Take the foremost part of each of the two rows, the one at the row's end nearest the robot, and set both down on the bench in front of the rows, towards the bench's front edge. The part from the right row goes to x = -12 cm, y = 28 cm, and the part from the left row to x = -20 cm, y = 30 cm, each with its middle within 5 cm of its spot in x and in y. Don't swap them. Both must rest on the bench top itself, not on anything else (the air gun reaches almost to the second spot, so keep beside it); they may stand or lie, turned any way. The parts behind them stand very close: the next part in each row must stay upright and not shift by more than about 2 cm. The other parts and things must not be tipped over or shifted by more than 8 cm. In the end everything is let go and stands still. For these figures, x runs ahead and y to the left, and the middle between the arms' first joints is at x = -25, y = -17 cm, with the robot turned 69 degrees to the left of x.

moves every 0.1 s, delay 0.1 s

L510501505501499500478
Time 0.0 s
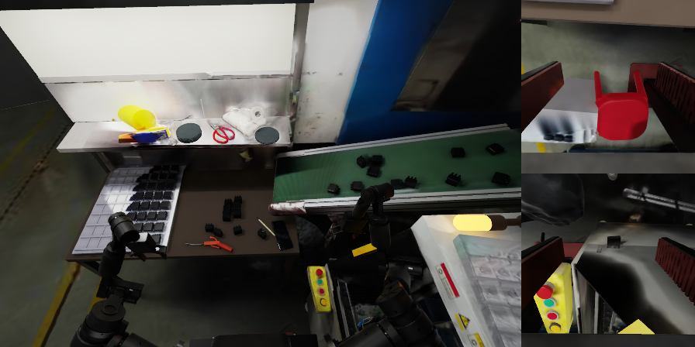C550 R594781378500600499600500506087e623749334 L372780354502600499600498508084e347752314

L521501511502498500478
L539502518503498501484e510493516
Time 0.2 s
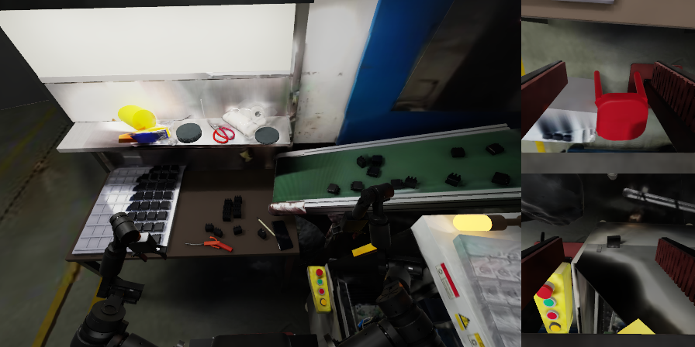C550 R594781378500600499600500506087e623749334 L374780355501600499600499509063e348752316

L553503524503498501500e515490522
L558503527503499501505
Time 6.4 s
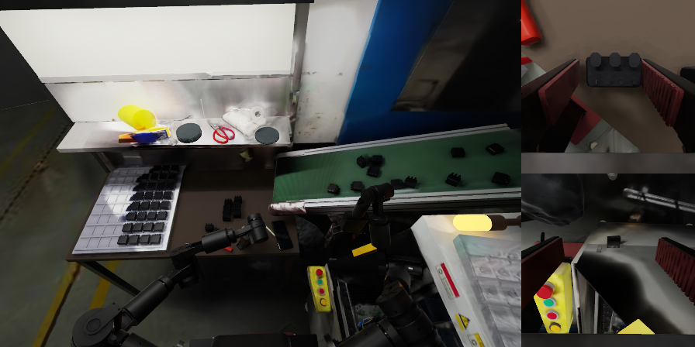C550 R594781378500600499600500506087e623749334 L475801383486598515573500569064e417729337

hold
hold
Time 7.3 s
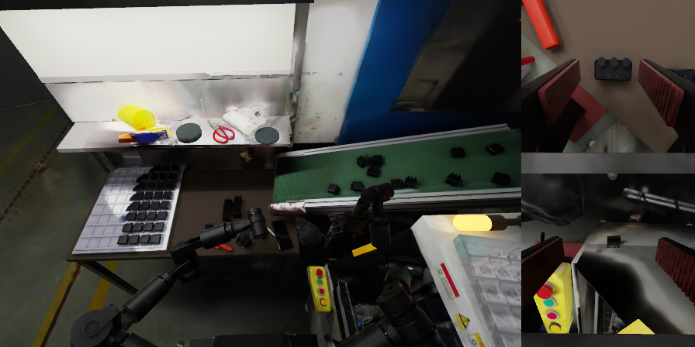C550 R594781378500600499600500506087e623749334 L473787383485598514568500573059e416723341

L451492517500485500492
L441499520500484500492
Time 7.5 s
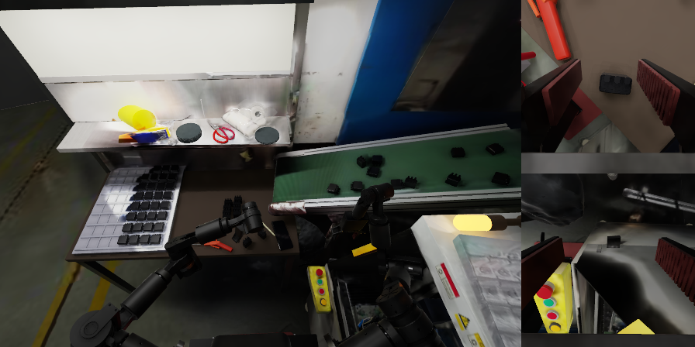C550 R594781378500600499600500506087e623749334 L464785386483598513560499580051e411722343

L442502519500484500492
L448501517500484500492
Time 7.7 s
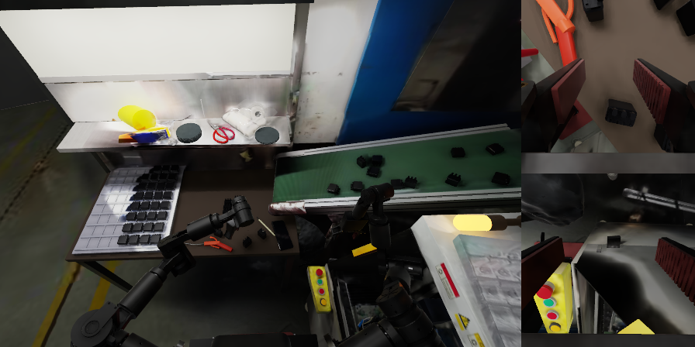C550 R594781378500600499600500506087e623749334 L450785392482598510548500588045e402723345

L463501512500487500492
L474501508500489500494
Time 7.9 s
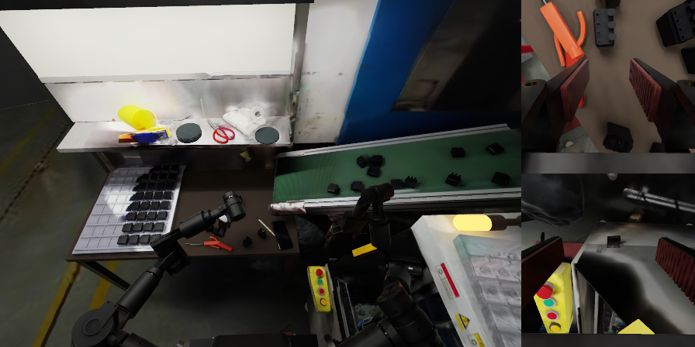C550 R594781378500600499600500506087e623749334 L444785394481598509541499591042e399723346

L488500504500494500495
L497500501
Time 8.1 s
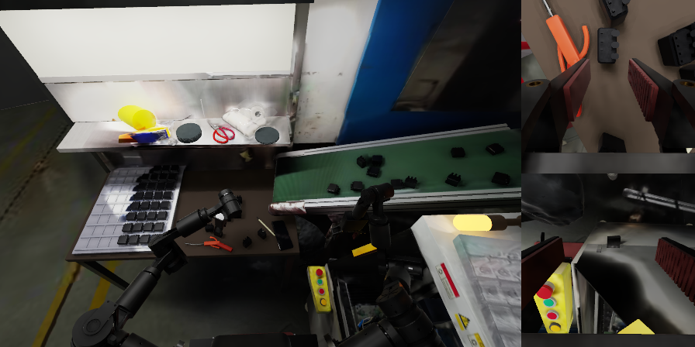C550 R594781378500600499600500506087e623749334 L442785395481598508536499593037e397724346

hold
hold
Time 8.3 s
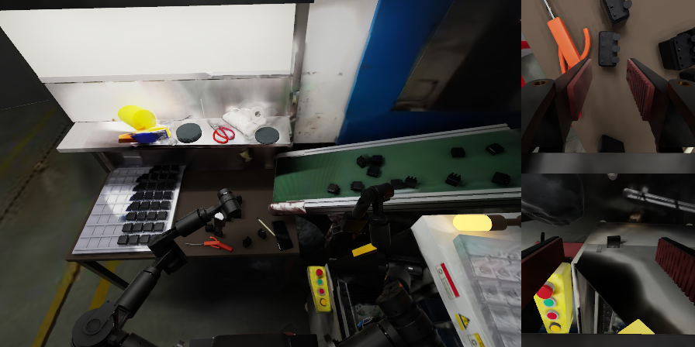C550 R594781378500600499600500506087e623749334 L442785395481598508536499593037e397724346

L496510500499501501500
L494519500499503501500
L493526501
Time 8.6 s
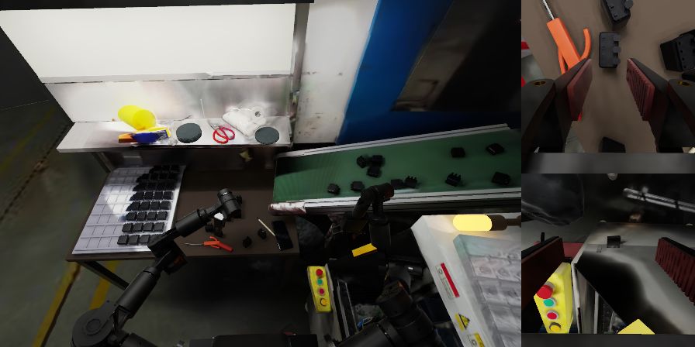C550 R594781378500600499600500506087e623749334 L440789395480598507538501593037e396725345

L493529501
L494523500
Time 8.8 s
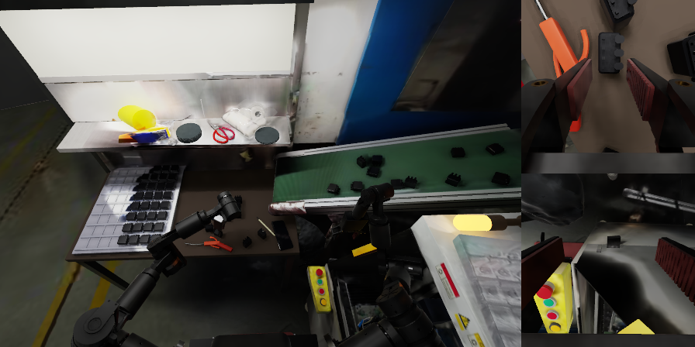C550 R594781378500600499600500506087e623749334 L439796395480598508538501592037e394728344

L496516500
L498510501500500500495
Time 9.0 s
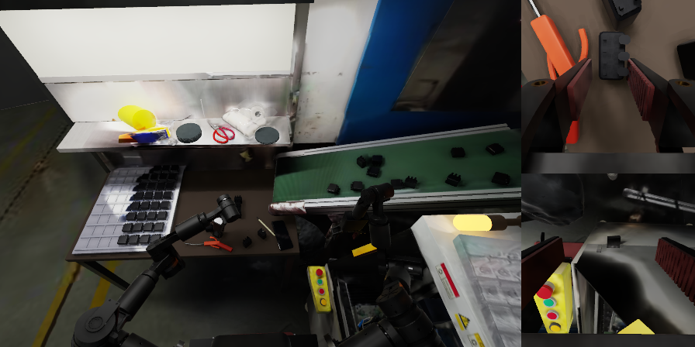C550 R594781378500600499600500506087e623749334 L438798395480598507538501592037e394729344

L498506500500500500495
L499503500500500500492
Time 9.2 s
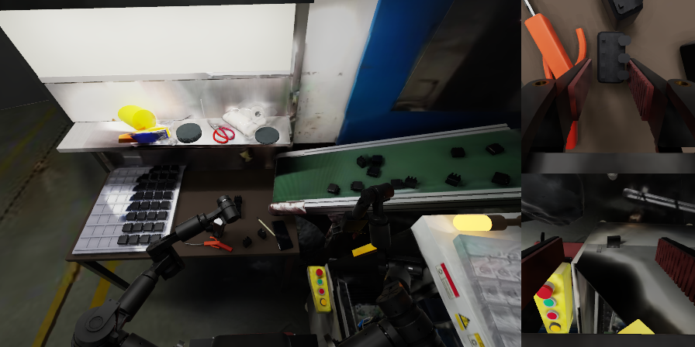C550 R594781378500600499600500506087e623749334 L438799395480598508538501592032e394730343

L500501500500500500492
L500500500500501500492
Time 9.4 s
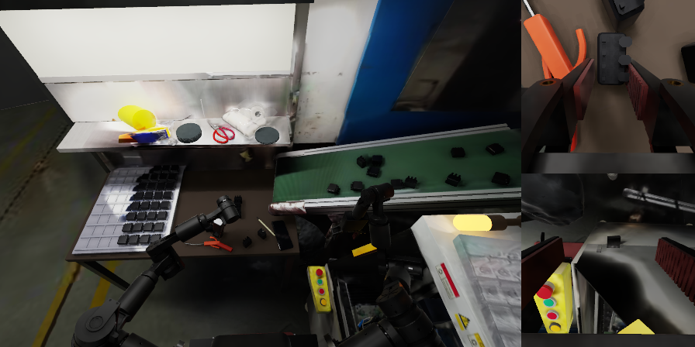C550 R594781378500600499600500506087e623749334 L438799395480598508538500592027e393730343

L500500500500501500492
L500500500500500500492
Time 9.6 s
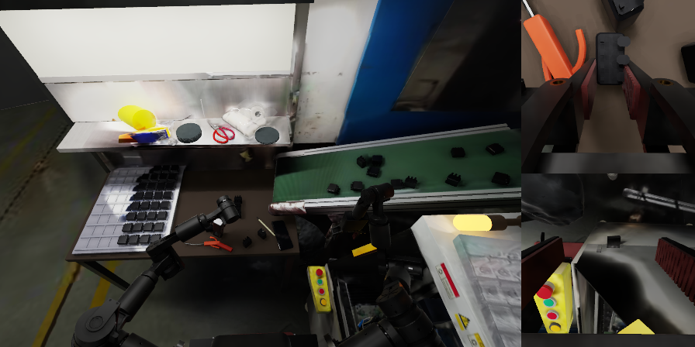C550 R594781378500600499600500506087e623749334 L438799395480598508539501592022e393730343

L500500500500500500492
L501489500500500500495
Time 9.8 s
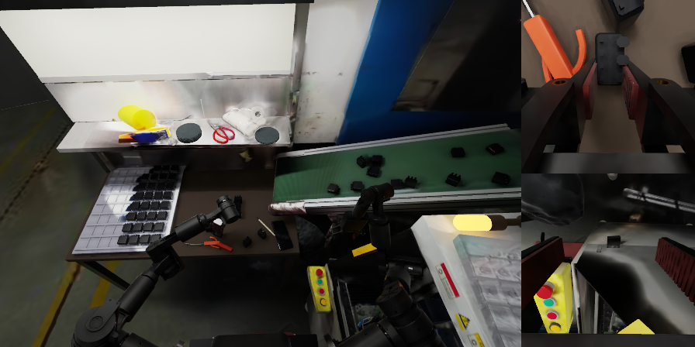C550 R594781378500600499600500506087e623749334 L437799395480598507539501592021e393730343

L501478500500500500495
L504476499500500500506
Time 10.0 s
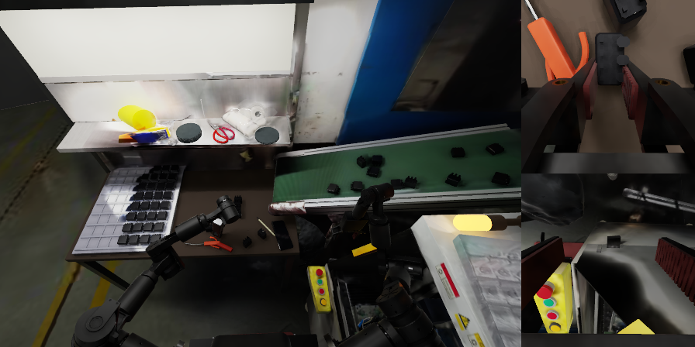C550 R594781378500600499600500506087e623749334 L437796395479598507539501592021e394729344

L507479498
L505488499
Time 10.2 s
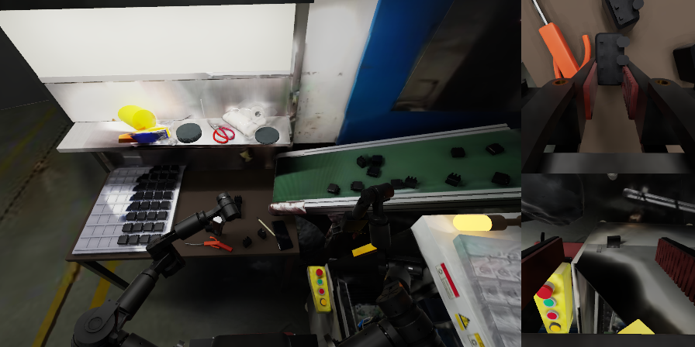C550 R594781378500600499600500506087e623749334 L438792395479598507538501592021e395727345

L503496500
hold
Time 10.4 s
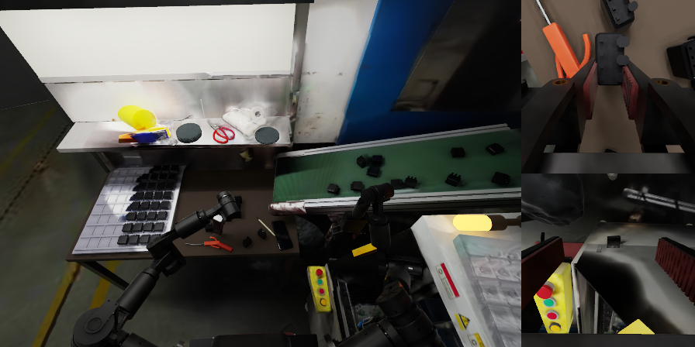C550 R594781378500600499600500506087e623749334 L439790395480598508538501592021e395726345

hold
hold
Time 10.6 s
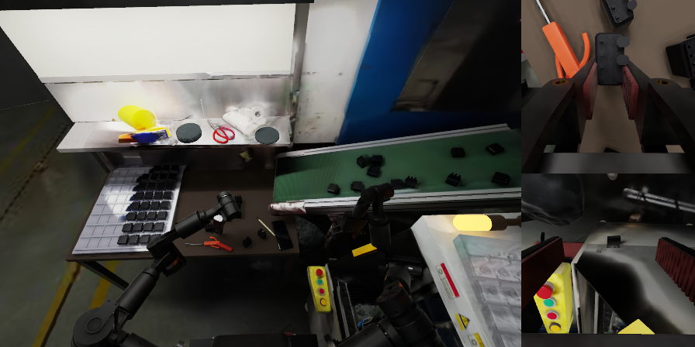C550 R594781378500600499600500506087e623749334 L439790395480598508538501592021e396726345

hold
L511500496
L522500491
L540501485
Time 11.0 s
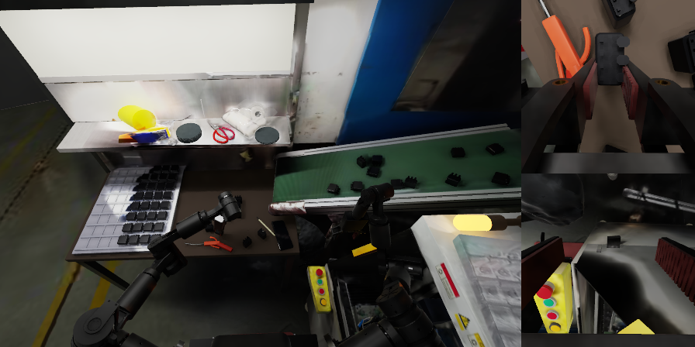C550 R594781378500600499600500506087e623749334 L443791393480598508538501592021e399726345

L552502480
L544511483
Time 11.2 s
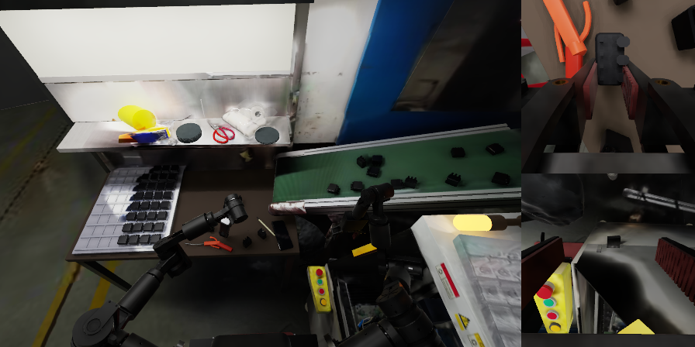C550 R594781378500600499600500506087e623749334 L456791388480598508538501592021e408725343

L531519488500501499500
L515519494
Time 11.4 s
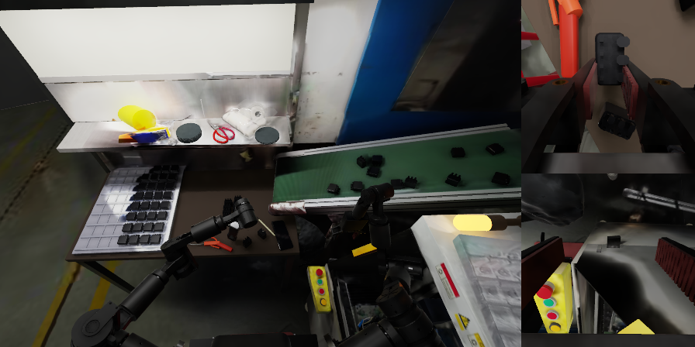C550 R594781378500600499600500506087e623749334 L461795386481598508539500592021e411726341

L504517498
L500511500
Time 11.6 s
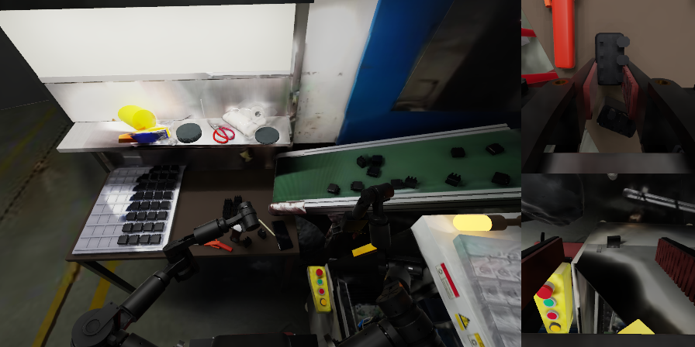C550 R594781378500600499600500506087e623749334 L461797386481598508538500592021e411727341

L500507500
L500504500500500500523e497496503
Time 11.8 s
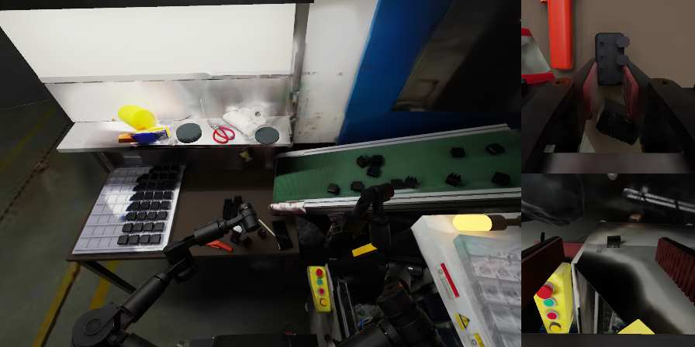C550 R594781378500600499600500506087e623749334 L462799386481598508538500592023e411727341

L500502500500500500523e496494504
L498500501500500500518
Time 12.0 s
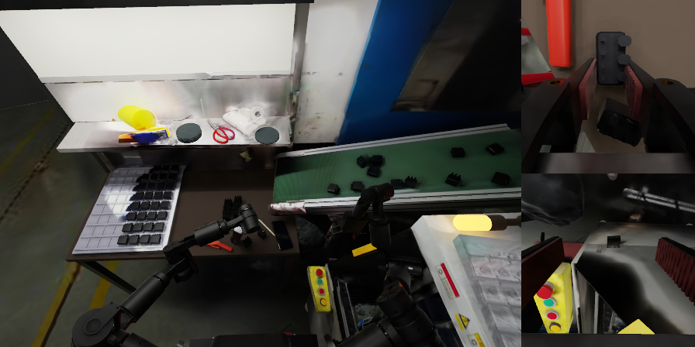C550 R594781378500600499600500506087e623749334 L461801385481598507538501592039e411727341

L499500500500500500505
hold
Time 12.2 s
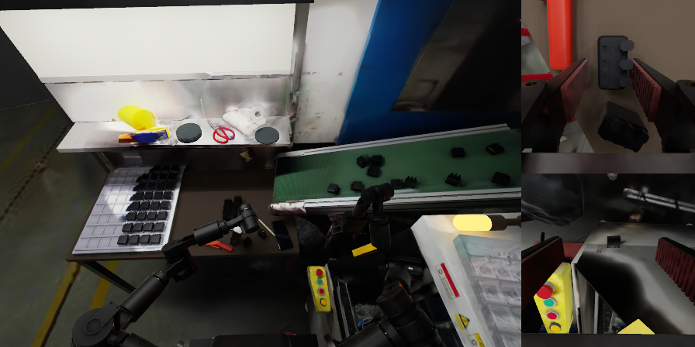C550 R594781378500600499600500506087e623749334 L461800385481598507538501592042e410727341

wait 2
L502488499
L505476498
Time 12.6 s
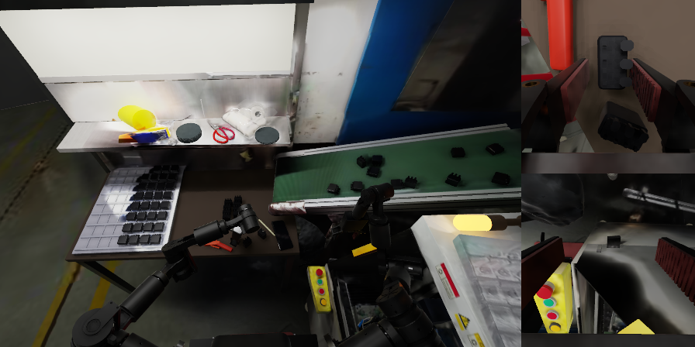C550 R594781378500600499600500506087e623749334 L461799385480598507538501592042e411726342

L508462498
L510452497
